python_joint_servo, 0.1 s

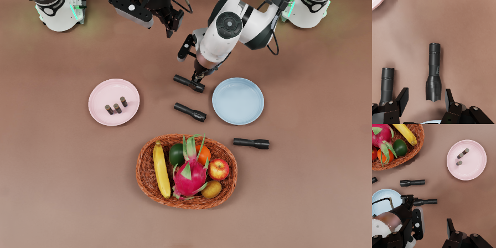R joints 86 10 -38 -89 7 96 77, 364 -48 410, -1 -1 -100, -48 -88 1, 58. L joints -66 19 15 -124 -31 147 89, 348 54 101, -10 -23 -97, -89 46 -1, 60. Camera 856 33 1050, -33 -2 -94, 0 100 -2
right.servo_j([1.502, 0.172, -0.668, -1.546, 0.126, 1.676, 1.343])
right.gripper.move(0.058)
left.servo_j([-1.159, 0.337, 0.264, -2.172, -0.547, 2.558, 1.555])
left.gripper.move(0.060)

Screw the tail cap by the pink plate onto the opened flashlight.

left.servo_j([-1.189, 0.193, 0.311, -2.202, -0.435, 2.452, 1.457])
